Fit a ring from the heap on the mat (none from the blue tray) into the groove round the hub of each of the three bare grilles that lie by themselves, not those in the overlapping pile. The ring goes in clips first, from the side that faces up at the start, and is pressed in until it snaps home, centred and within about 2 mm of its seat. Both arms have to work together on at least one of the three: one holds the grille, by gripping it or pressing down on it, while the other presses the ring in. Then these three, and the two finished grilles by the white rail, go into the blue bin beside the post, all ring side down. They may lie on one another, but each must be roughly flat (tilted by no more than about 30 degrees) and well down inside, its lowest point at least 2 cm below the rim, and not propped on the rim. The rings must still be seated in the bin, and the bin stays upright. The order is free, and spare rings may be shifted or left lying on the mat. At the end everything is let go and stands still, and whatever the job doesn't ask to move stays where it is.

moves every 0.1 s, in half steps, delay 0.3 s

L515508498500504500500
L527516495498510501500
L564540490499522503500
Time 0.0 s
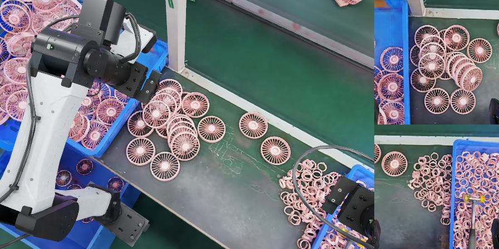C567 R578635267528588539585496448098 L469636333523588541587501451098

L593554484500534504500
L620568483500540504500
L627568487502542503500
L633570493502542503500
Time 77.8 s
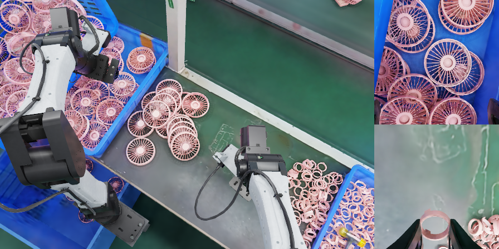C567 R535695287517598511569480570025 L429674361505591541598503482095

R356502532506582515500 L439482443499448498500
R354502533507584517500 L457490458499462498500
R354502533506584518500 L477496477497476499500
R354504535505584516500 L486500485497486499500
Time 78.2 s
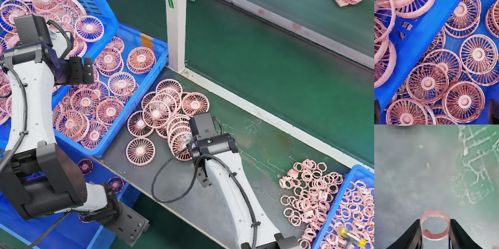C567 R510695294514599508587483546025 L416666349490589544598502519095

R354506535505582516500 L492500491498492501500
R356508532505582516500 L493498492
R376512527502566511500 L494498494
R394516521500552507500 L494498494
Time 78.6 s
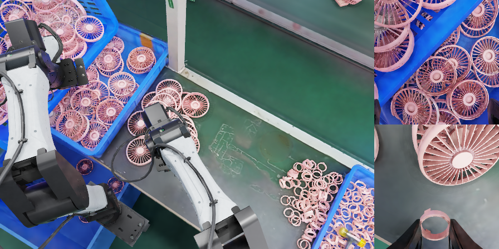C567 R484695302507599509599491513025 L414666347488590542596501527095

R429518514498534501500 L495498496
R455518506496522498500 L497498495
R485512498495514496500 L498500497
R498508497497510495500
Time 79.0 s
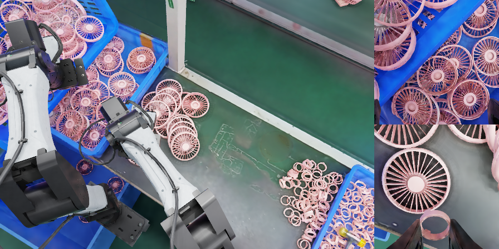C567 R463697308503599511599499489025 L413666347487590542596501528095

R504506495497508495500
R503506498500504496500
R500506500
R502508499
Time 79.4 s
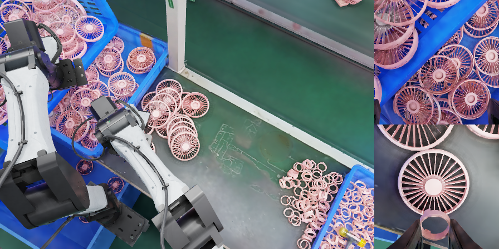C567 R460698308504600509599498484025 L413666346486590542596502528095

R502508499
R503508501
R503506501
R504504502
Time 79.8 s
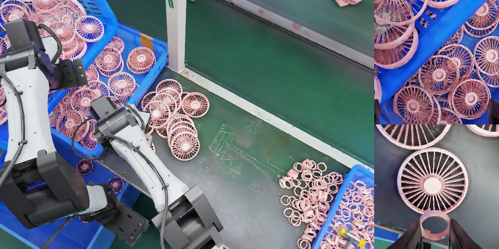C567 R460698307504600509599498483025 L413666346486590542596502528095

R504502502
hold
hold
hold
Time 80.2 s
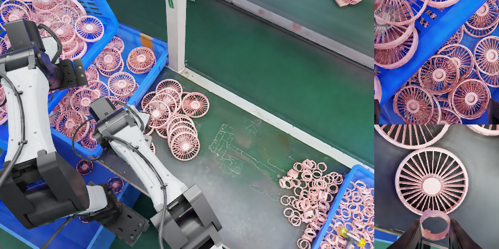C567 R460698307505599509598496483025 L413666346486590542596502528095

hold
R497508511494500501500
R495516524489500502500
R496524528487500501500
R500528519487500501500
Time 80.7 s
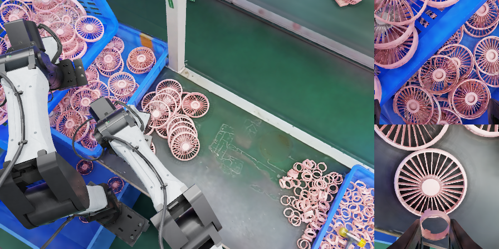C567 R460699308506599509598496483025 L413666346486590542596502528095

R508526502487500501500
R509524495489498502500
R503518494493498504500
R501520495495498503500
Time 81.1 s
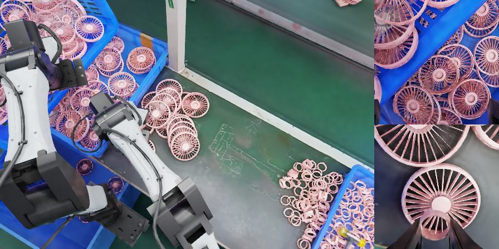C567 R459704312507600505598494482025 L413666346486590542596502528095

R501514497496498505500
R497504502499498505500
R497500502499498505500
hold
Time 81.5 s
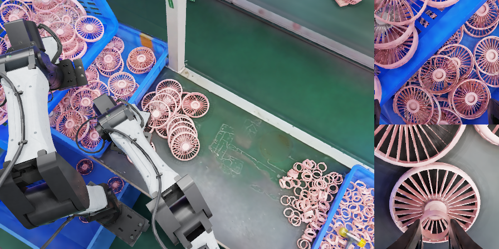C567 R460707311508600503598493482025 L413666346486590542596502528095

hold
hold
hold
hold
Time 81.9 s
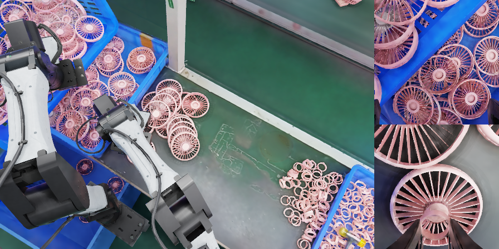C567 R459707311507600503598494483025 L413666346486590542596502528095

hold
R500496500
R500496500
R500496500
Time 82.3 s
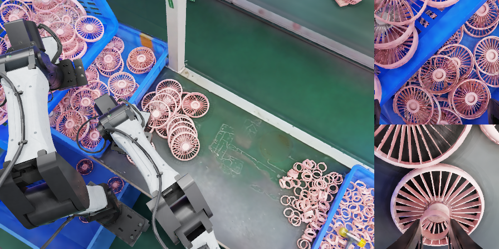C567 R459708311506600502598495483025 L413666346486590542596502528095

R500496500
R498494501
R499492503
R499494503
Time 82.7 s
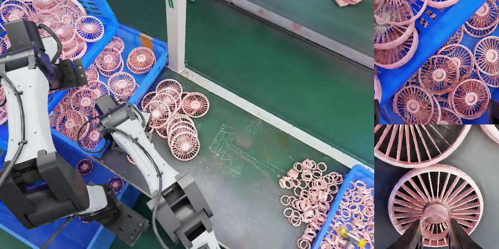C567 R459708311506600502598495483025 L413666346486590542596502528095

R500496504
R501498506
R501502506
R502506508
R501512506
R502518503
R501522502
R501522502
R501516502
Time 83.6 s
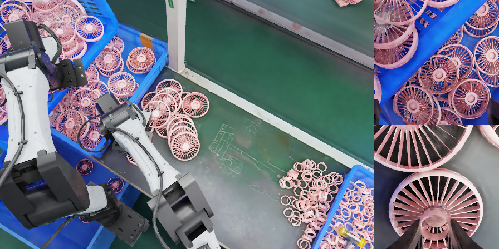C567 R460709312505600502598495483025 L413666346486590542596502528095

R500514500
R499508503
R501508502
R501508502
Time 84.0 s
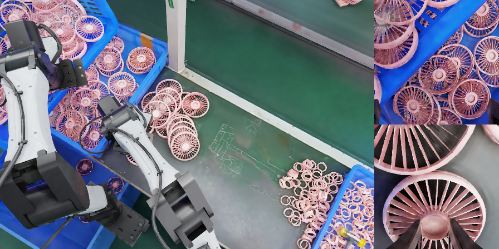C567 R460710312505600502598495483025 L413666346486590542596502528095

R499508503
R501508502
R500508500
R502508499
R502508499
R502500487
R500492477
R501470462503500498500
R504450451508500498500
R513428443512504497500 L514498492505502492500
R511406452524506502500 L529496483509504483500
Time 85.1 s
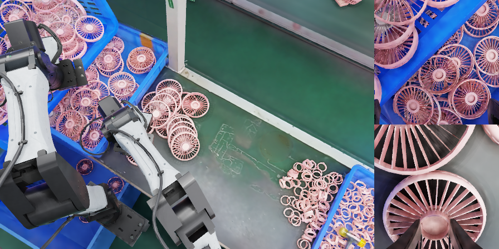C567 R460710312504600504599497483025 L413666346486590542596502528095

R523400477530522527500 L569488459521510464500
R541406494530538550500 L606474444532514448500
R552420506528546567500 L639466432535520430500
R553426522528550579500 L656462433534526420500
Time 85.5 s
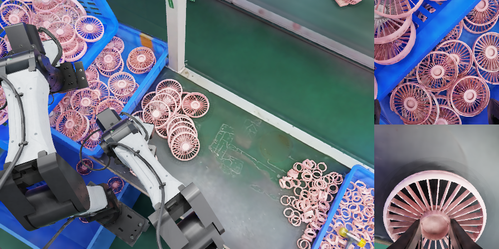C567 R464703300505600507598497483025 L416668343492590543596496528095

R545426525533544583500 L666470435523532410500
R536422525538538587500 L673476430514538406500
R538414524545534587500 L675476427502542406500
R541406527549530587500 L674470425496546407500
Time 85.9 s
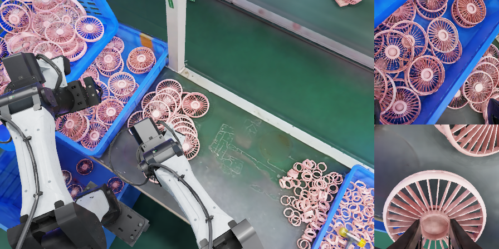C567 R480696296480596517587526459025 L435665332523579556591462516095

R549396527560522585500 L674468425488550409500
R556388527565516582500 L670468423481552413500
R569380522575508576500 L664468424473554419500
R577370520583502569500 L656466426470556425500
